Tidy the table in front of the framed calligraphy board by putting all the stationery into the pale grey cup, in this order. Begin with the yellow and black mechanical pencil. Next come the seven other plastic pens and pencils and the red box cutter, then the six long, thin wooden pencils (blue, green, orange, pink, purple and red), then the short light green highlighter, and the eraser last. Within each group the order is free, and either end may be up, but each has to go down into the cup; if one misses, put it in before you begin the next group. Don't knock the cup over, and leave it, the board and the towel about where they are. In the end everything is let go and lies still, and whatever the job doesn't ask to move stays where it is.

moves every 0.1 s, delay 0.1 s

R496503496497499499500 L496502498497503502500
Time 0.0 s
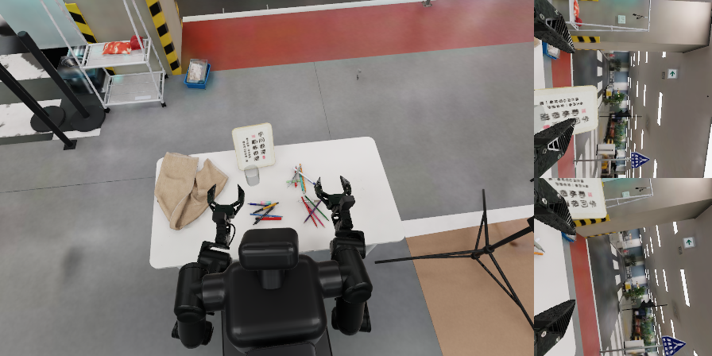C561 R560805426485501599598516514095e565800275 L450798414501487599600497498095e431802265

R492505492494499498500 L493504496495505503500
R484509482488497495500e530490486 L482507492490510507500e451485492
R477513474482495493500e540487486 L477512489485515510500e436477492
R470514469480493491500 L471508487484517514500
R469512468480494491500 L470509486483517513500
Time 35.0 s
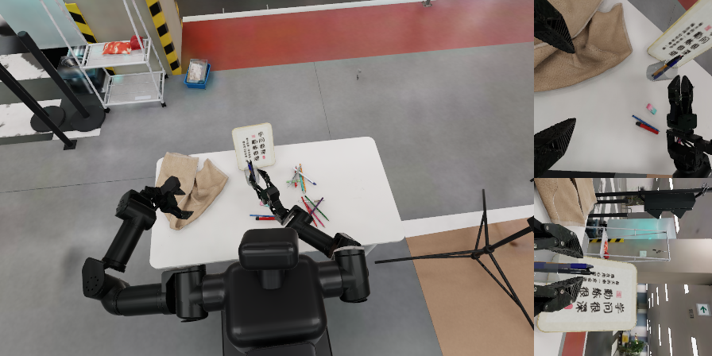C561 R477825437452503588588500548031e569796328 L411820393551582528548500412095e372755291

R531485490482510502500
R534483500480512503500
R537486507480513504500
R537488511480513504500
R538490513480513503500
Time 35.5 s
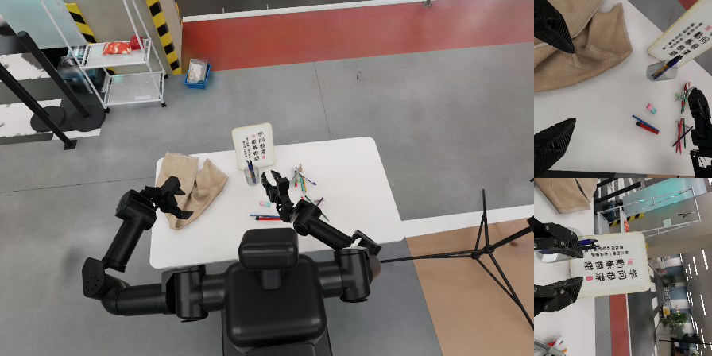C561 R495823436472536589596519523031e582793328 L411820393551582528548500412095e372755291

R538489516481513503500
R538490518481513503500e491496514
R537493518481514503500e486496517
R537495519480515504500
R537499519480514503500
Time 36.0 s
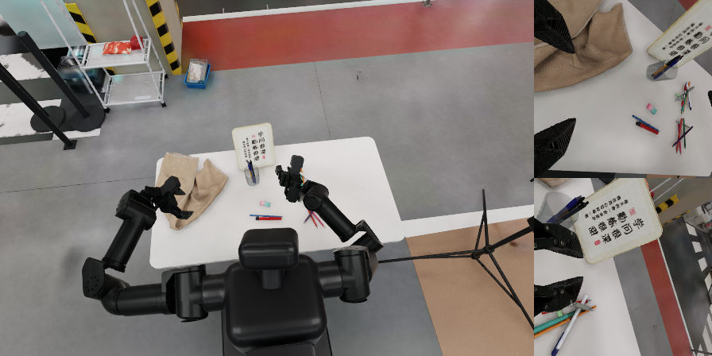C561 R515822443489568573596526490031e579789336 L411820393551582528548500412095e372755291

R537500521480514503500
R534508519480514503500
R532511519480514503500
R523517514482512503500
R515518512485510503500
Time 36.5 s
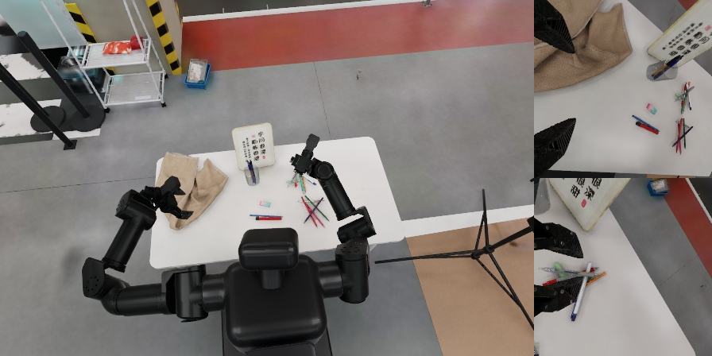C561 R531827450500588548590521461031e573781348 L411820393551582528548500412095e372755291

R505516506489507502500
R501509503493504501500
R497503501497501501500
Re503496502
Re504498501
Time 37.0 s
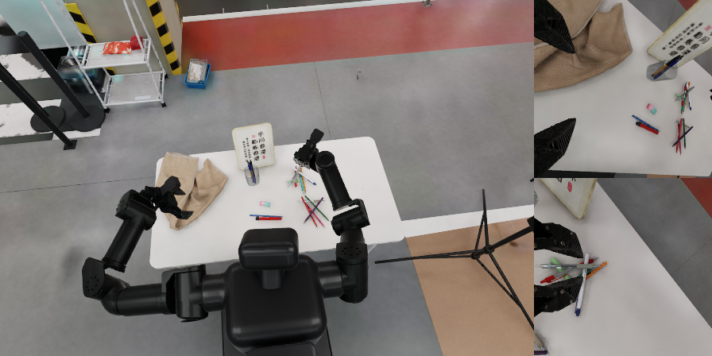C561 R533833452501594535585517451031e568775355 L411820393551582528548500412095e372755291

hold
hold
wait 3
R499505502500500500491
R498511503500500500491
R498526505500500500493
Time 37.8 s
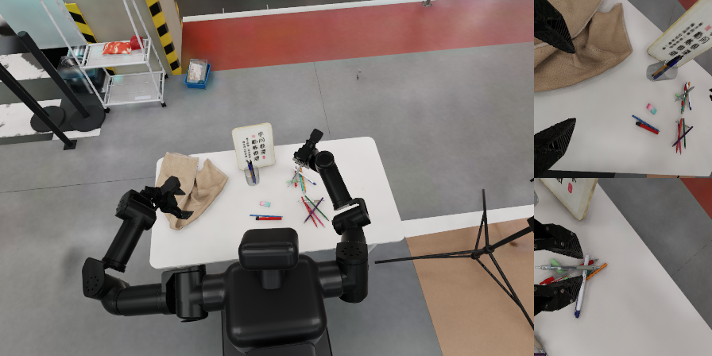C561 R533835453501594535585517451026e567774356 L411820393551582528548500412095e372755291

R497536507
R498538505
R498533505
R499524504
R500517502
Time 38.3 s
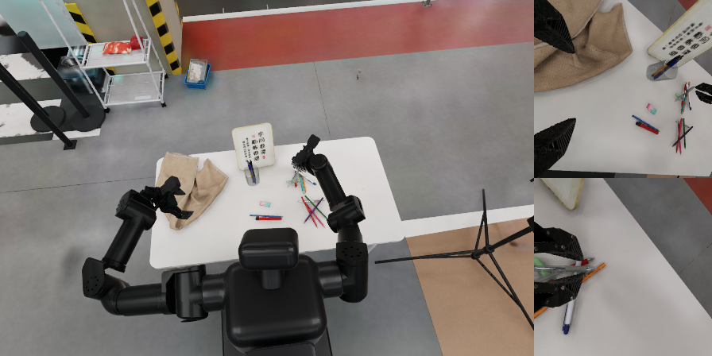C561 R531849456500593536586518452023e563773358 L411820393551582528548500412095e372755291

R500510501
R500506500e499493505
R500503500e500494504
R505502501
R504501500
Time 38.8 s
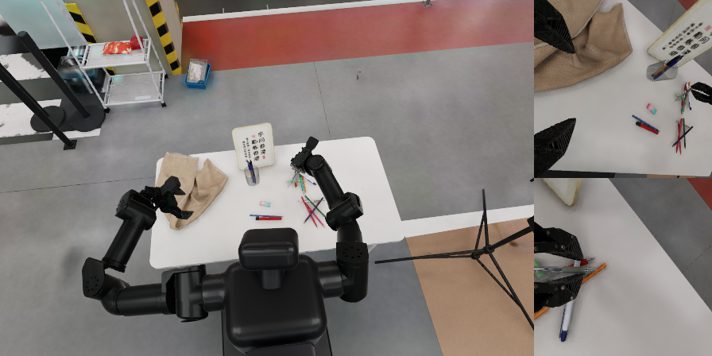C561 R531853457501594535586518451023e562771360 L411820393551582528548500412095e372755291

R502501500
hold
hold
hold
hold
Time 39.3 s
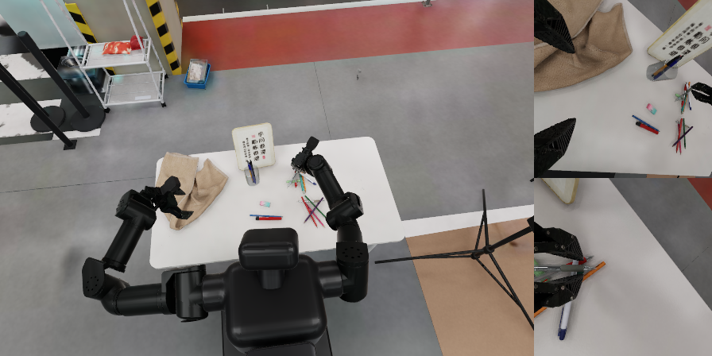C561 R531853457501594535585518451023e562771360 L411820393551582528548500412095e372755291

R500500500499500500477
R500500500499500500477
R499499500500500500484
R499500499500500500491
R501500499500500500491
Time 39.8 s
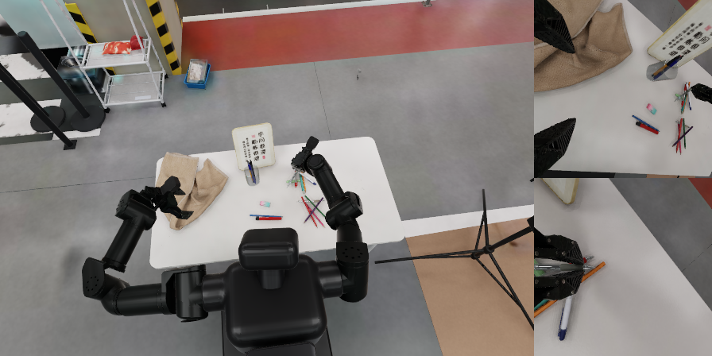C561 R531853457501594535586517451010e561770360 L411820393551582528548500412095e372755291

R502500500500500500491
hold
hold
hold
R500494499
R500488499
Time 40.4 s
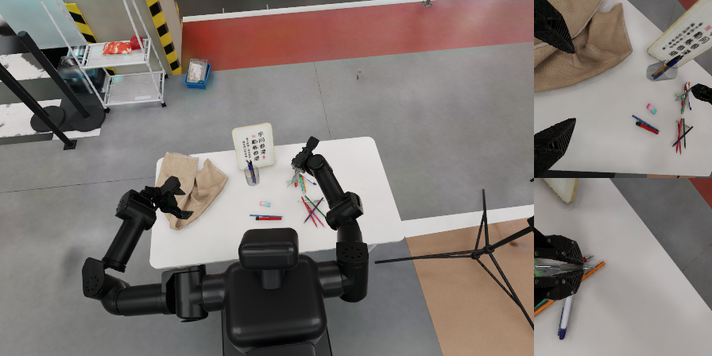C561 R531853457501594535586517451010e563771359 L411820393551582528548500412095e372755291

R499473499503498500491
R499461499506497499491
R490455497514492498491
R481455494521488498491
R474461487522486498491
